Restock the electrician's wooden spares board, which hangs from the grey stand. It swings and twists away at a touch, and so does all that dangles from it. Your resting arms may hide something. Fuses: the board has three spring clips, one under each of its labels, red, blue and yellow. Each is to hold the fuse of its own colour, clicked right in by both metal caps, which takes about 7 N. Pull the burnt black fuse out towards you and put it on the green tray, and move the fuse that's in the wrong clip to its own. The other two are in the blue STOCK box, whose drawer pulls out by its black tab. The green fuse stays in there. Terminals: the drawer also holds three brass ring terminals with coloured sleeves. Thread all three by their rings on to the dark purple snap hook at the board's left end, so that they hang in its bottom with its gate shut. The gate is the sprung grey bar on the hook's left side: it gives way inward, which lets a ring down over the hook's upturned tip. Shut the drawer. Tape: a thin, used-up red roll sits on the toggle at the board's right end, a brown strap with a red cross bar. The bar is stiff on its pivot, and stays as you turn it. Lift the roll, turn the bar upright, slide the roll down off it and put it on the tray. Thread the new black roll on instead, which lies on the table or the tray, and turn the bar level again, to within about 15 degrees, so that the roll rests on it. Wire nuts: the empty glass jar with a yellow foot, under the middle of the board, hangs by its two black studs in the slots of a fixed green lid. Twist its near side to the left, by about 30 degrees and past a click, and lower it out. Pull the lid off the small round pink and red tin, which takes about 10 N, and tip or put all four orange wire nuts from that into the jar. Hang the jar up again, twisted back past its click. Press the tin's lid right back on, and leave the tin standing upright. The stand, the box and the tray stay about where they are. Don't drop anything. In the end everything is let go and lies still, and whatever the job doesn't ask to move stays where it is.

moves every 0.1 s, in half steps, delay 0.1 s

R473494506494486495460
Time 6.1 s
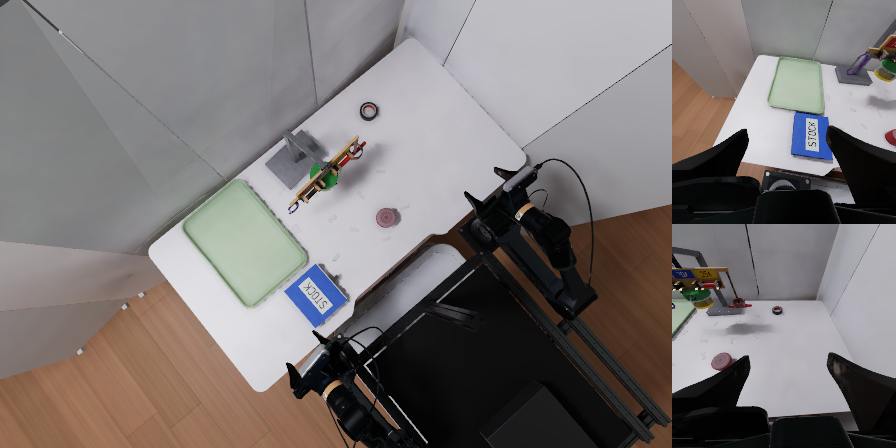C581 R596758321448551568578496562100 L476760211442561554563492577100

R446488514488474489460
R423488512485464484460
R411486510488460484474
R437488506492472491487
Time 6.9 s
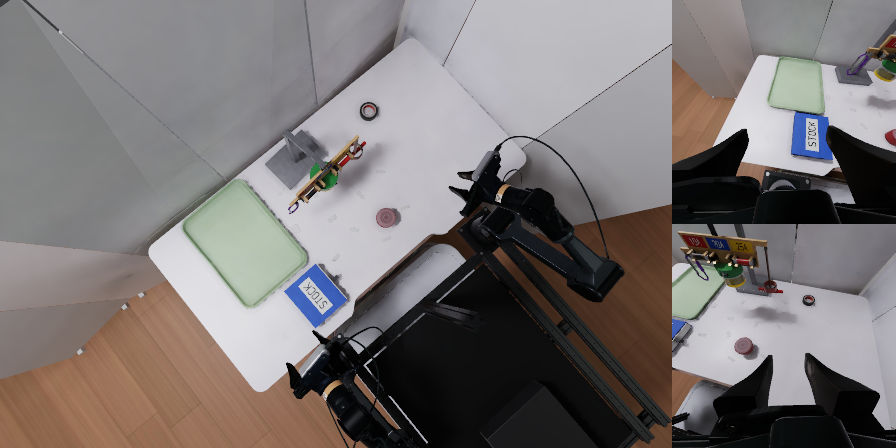C581 R578760321440569540554498584040 L476760211442561554563492577100

R476490500504496498500
R459498496502492491500
R435506489501482487500
R435508489501484487500
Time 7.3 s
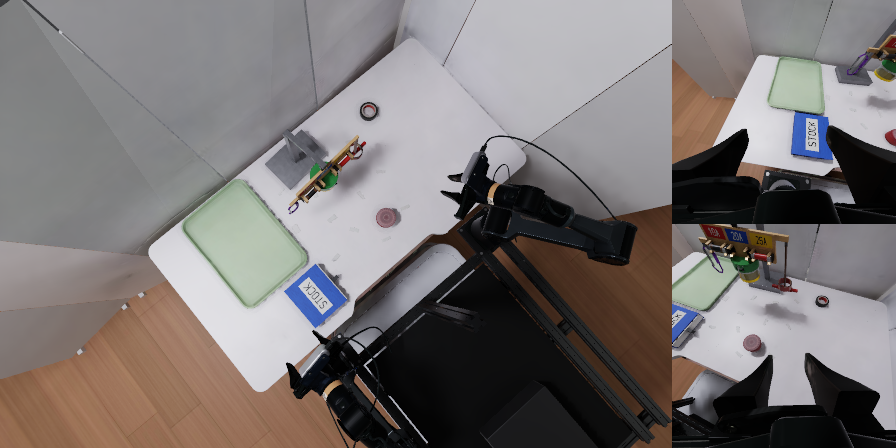C581 R572761318439572533545498589040 L476760211442561554563492577100

R436512482501478487500
R430514471499474486500
R430516468499472489500
R431520458499472489500
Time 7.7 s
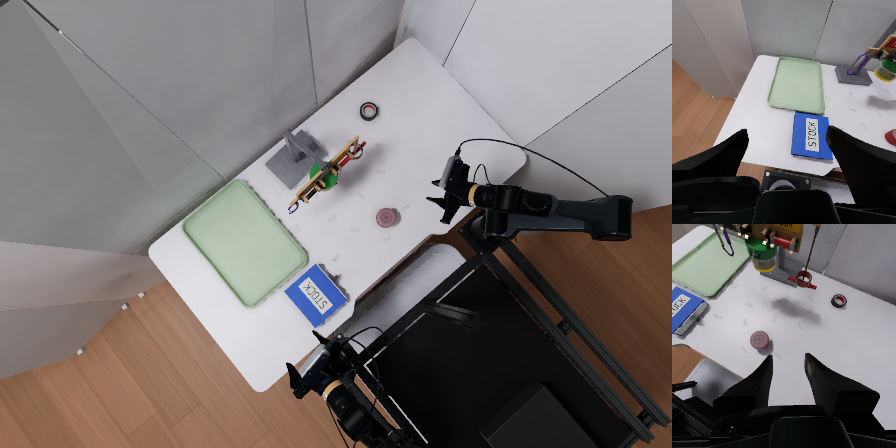C581 R561766314444579523532495595040 L476760211442561554563492577100

R432524451499470489500
R431526445501470487500
R437530445502472489500
R442532441502474489500
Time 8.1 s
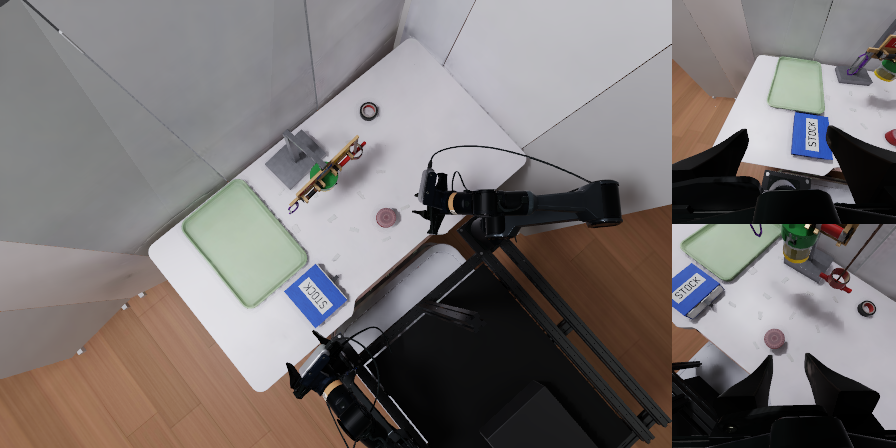C581 R552772305448585513515494599040 L476760211442561554563492577100

R446534440502474489500
R457522457502480494500
R460524454502480494500
R460528446504478493500
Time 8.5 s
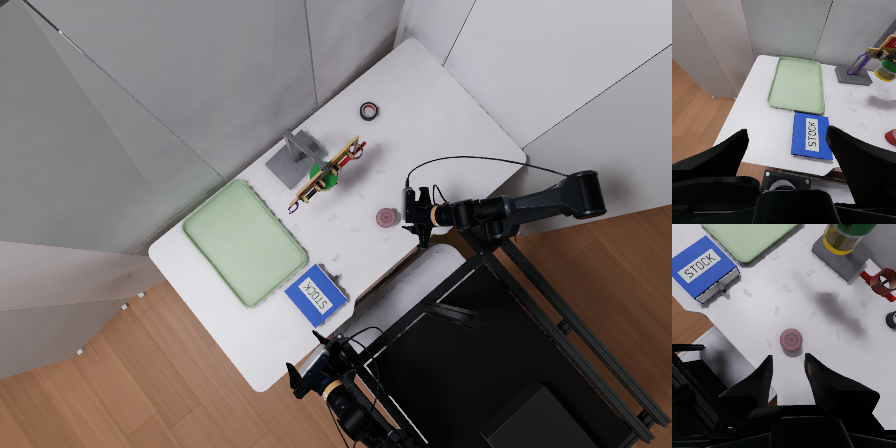C581 R547778297454589507503493600040 L476760211442561554563492577100

R457534436505474491500
R464526450505480494500
R463526449505480491500
R459528443505476488500
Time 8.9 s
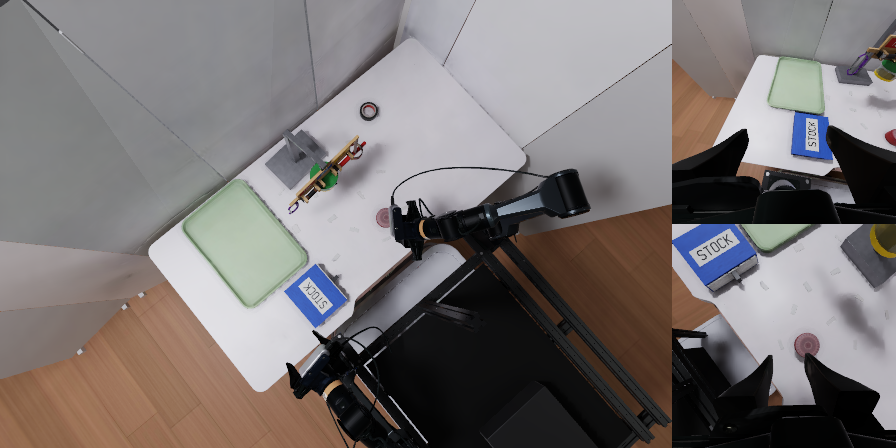C581 R542784287460592503489492599040 L476760211442561554563492577100

R456532438506474484500
R448530438506472484500
R439526442506472484500
R434524445509472484500
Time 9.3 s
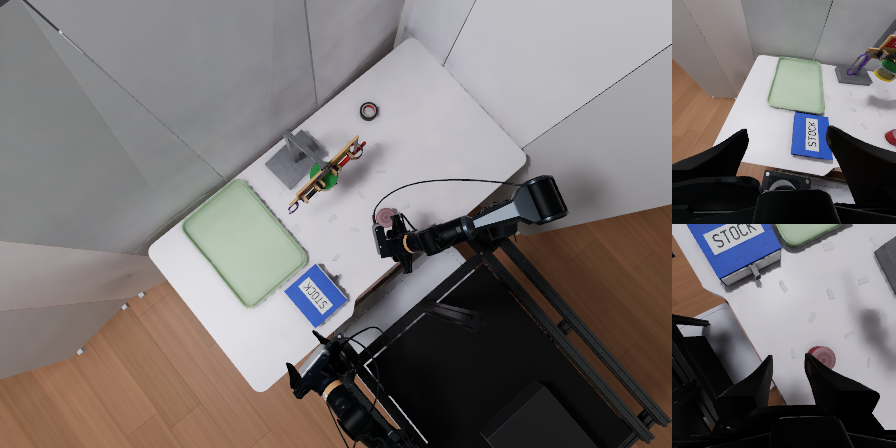C581 R534789277468595500474491596040 L476760211442561554563492577100

R451516459506478487500
R448516468506480487500
R439516473505480486500
R426518472506478484500
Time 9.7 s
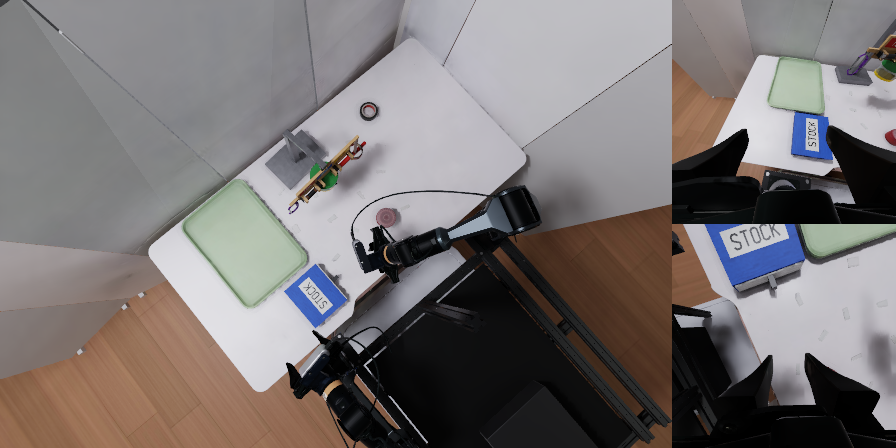C581 R524792270475597500461491592040 L476760211442561554563492577100

R446514482505484488500
R449522482503482487500
R445530478502478486500
R439532473500476484500
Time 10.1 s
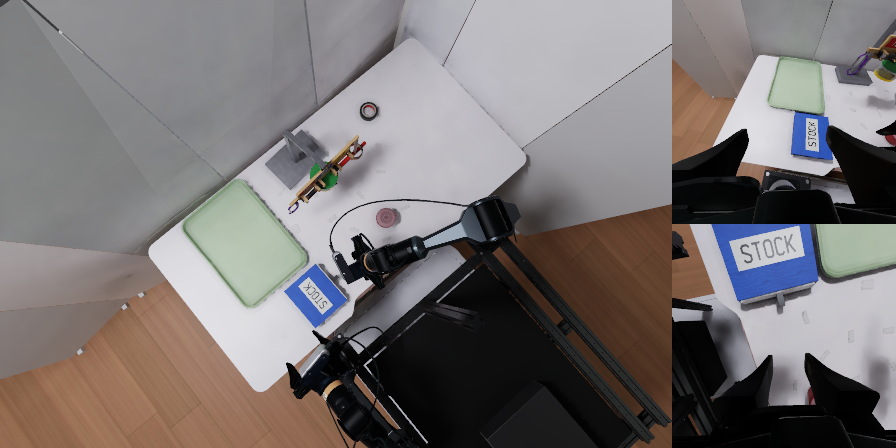C581 R514796265482598499451492587040 L476760211442561554563492577100

R456526480501480487500
R466524484499484489500
R472524486498484490500
R474524488498486490500
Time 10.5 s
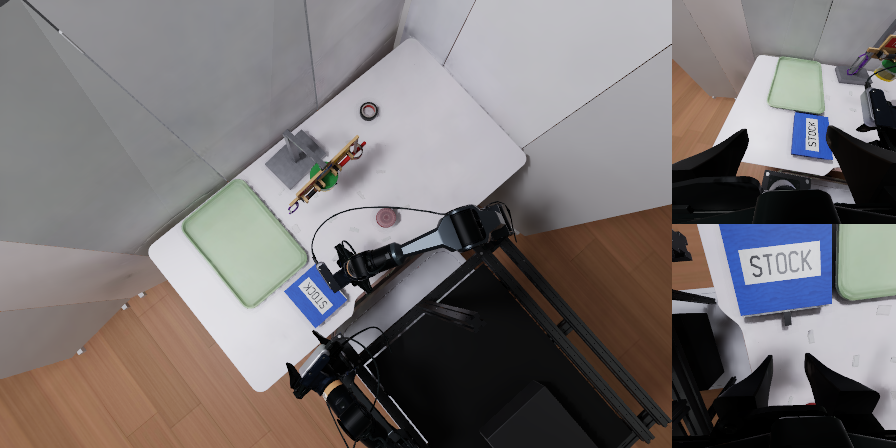C581 R507800261488599496441496581040 L476760211442561554563492577100

R478522492499488492500
R483518495500490494500
R484514497500492494500
R486512498500492494500
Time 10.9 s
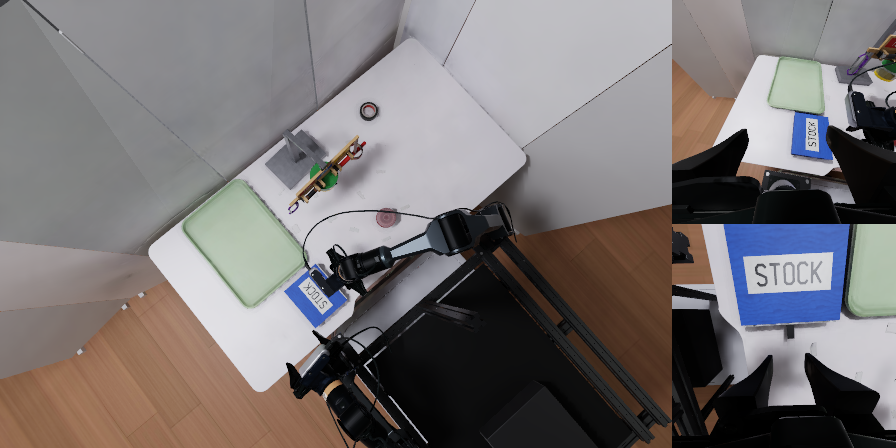C581 R503804258491599494436499577040 L476760211442561554563492577100

R486510498500494494500
R487510499500494494500
R492506501500496497500
R496500502502498501500
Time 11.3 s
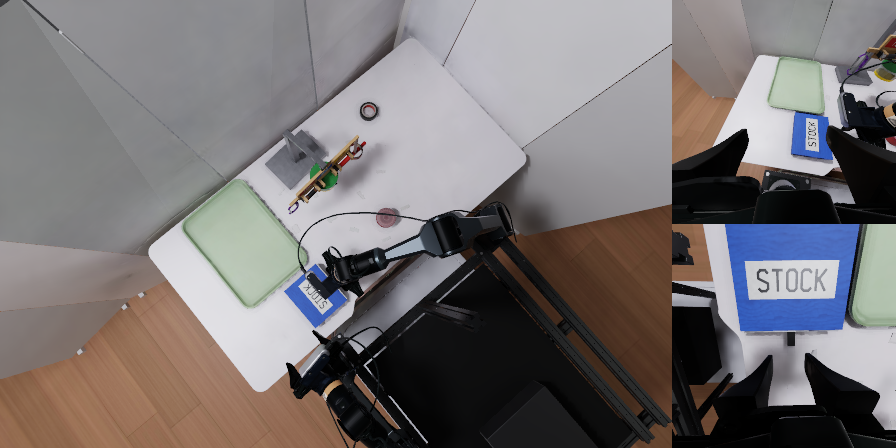C581 R502805257494600493433501575040 L476760211442561554563492577100

R497498503
R499498504
R500498506
R500498506
R500498506
R500498506
R500498506
R500498506
R500498506
R499498504
R499498504
R499498504
R499498504
R495522506500502500500
R492542509501504498500
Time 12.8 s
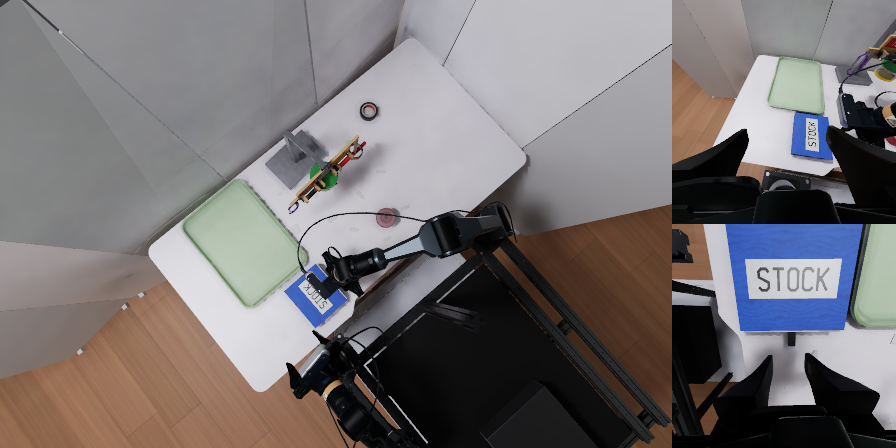C581 R502806257494600494433501574040 L476760211442561554563492577100

R489552506
R491556508501504498500
R492544506
R489534498
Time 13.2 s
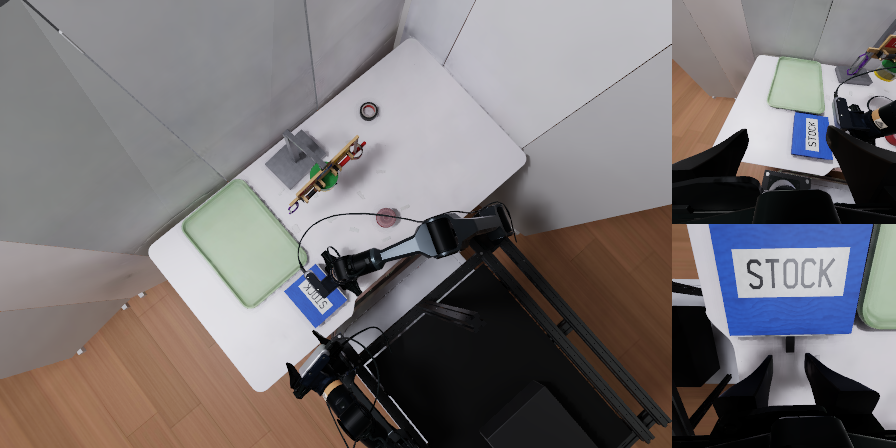C581 R501812258495600494434501575040 L476760211442561554563492577100

R485526492499502502500
R481522491
R478518489
R478514489498500506500
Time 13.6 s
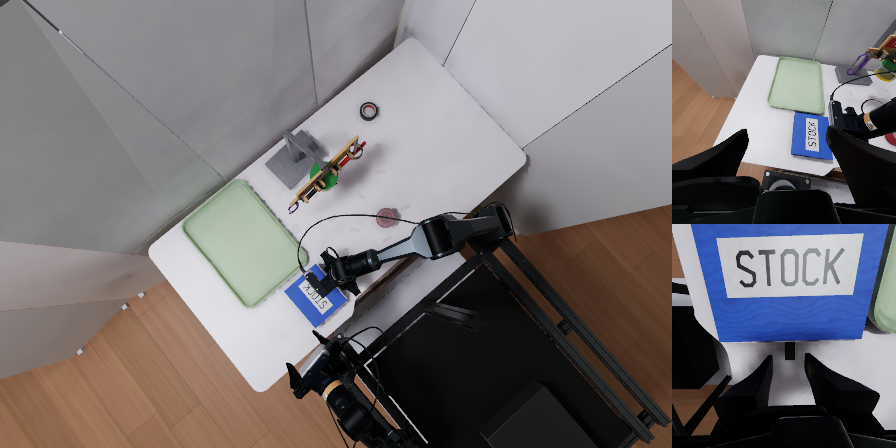C581 R500816258495600494435501576040 L476760211442561554563492577100

R479512490498500506500
R488508492
R495504496499498502500
R497504497
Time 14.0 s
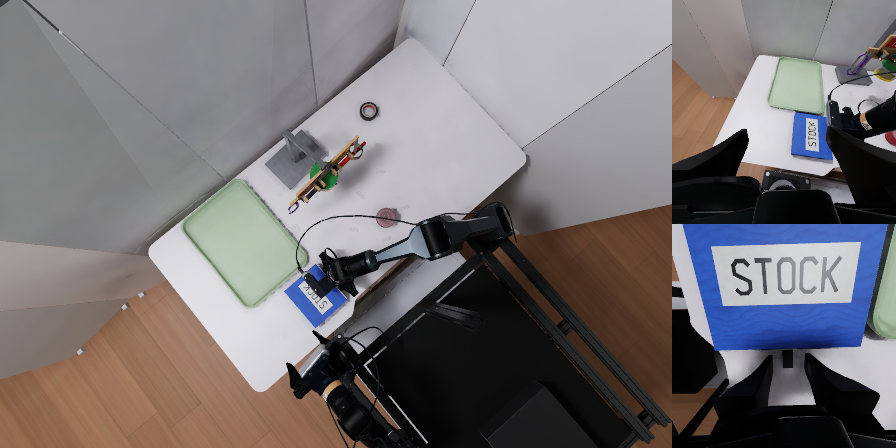C581 R499816257494600494435501576040 L476760211442561554563492577100

R497504497
R497504497
R497504497
R497504497
R497504497
R498504499
R498504499
R497502497
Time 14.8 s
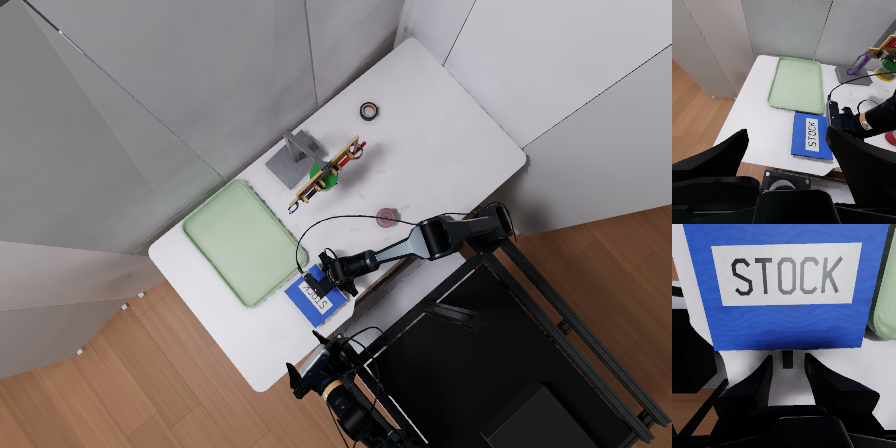C581 R499817257494600494434501575040 L476760211442561554563492577100

hold
hold
hold
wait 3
R500500500500500500460
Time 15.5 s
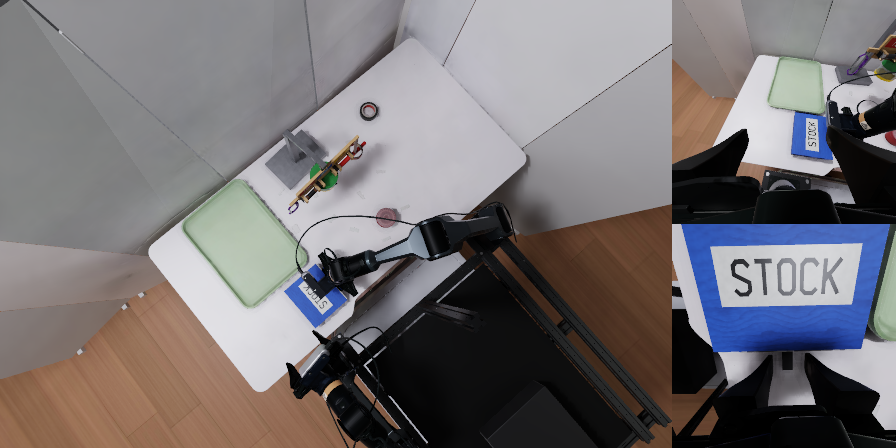C581 R499817257494600494434501575040 L476760211442561554563492577100

R500500500500500500460
R500500500500500500475
R500500500500502500488
R500500500500502500488
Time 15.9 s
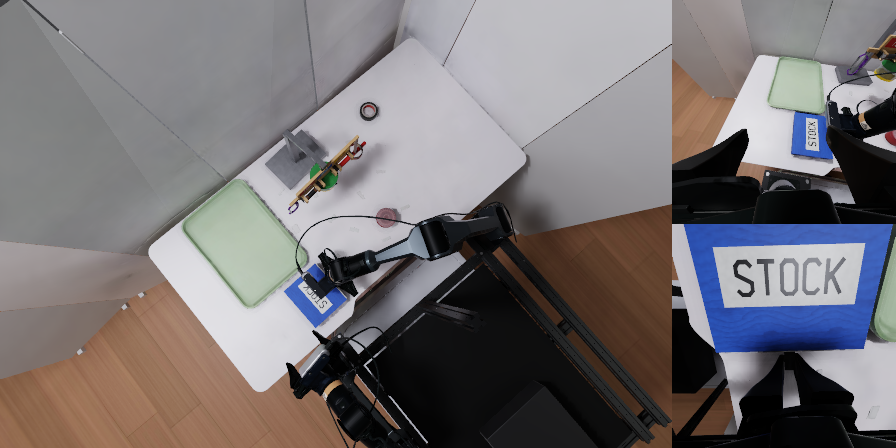C581 R499817257494600494434501575012 L476760211442561554563492577100

R500500500500502500488
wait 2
R521500521
R541498541499502502490
R560500553
R565500557
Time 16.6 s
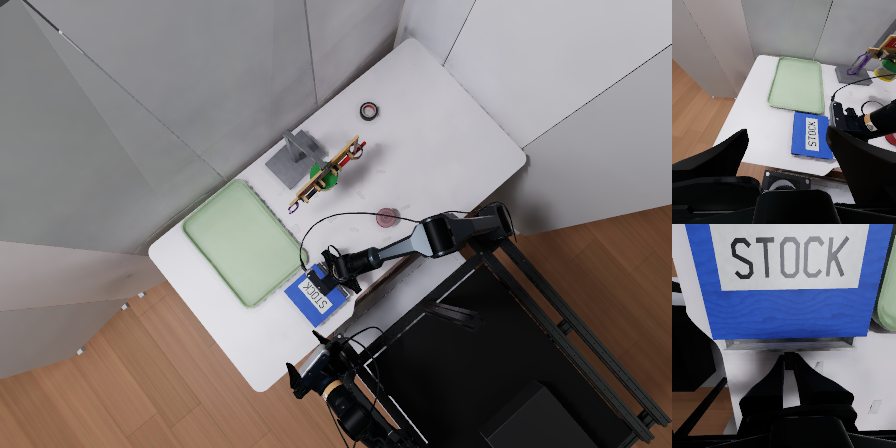C581 R502817260494600494434500575012 L476760211442561554563492577100

R562500554
R554500547
R545500540
R536498532
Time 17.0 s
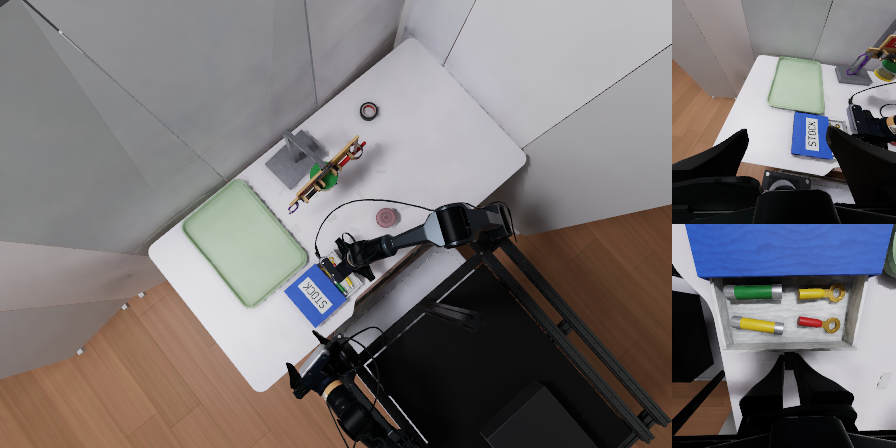C581 R512817269493600494434500575012 L476760211442561554563492577100

R531498525
R527498521
R522498517
R519498514
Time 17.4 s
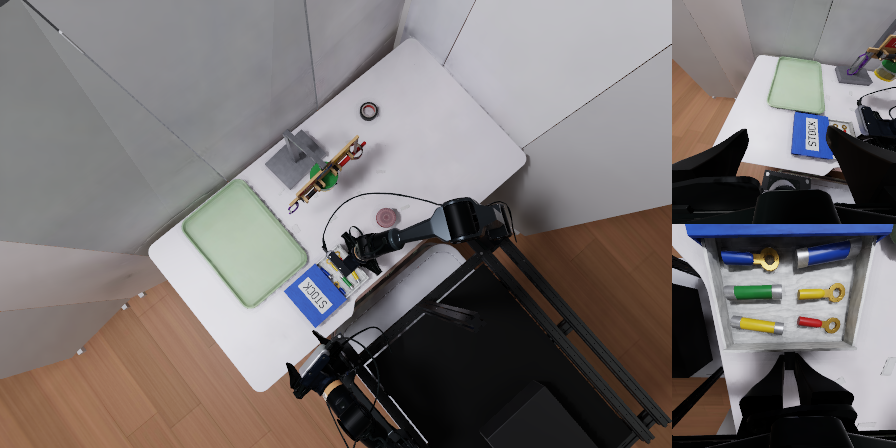C581 R517817273493600494434500575012 L476760211442561554563492577100

R519498514
R519498514
R516498512
R513498506501502498490
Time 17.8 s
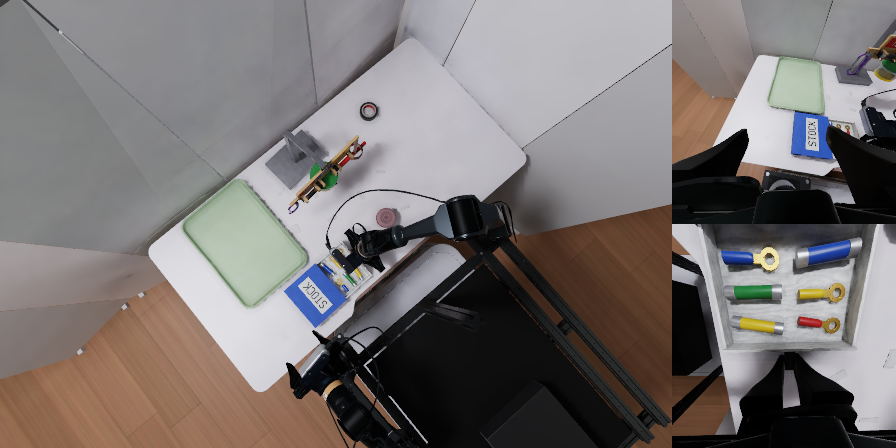C581 R519817275493600494434500575012 L476760211442561554563492577100

R509500502
R507500501
R507500501
R509500502
R509500502
R507500501
R509500502
R509500502
R507500504
R507500504
R509500502
R507500501
R507500501
R507500504
R506496502501502498540 L487484524510498495460
R504490501500502500540 L476470546518496492460
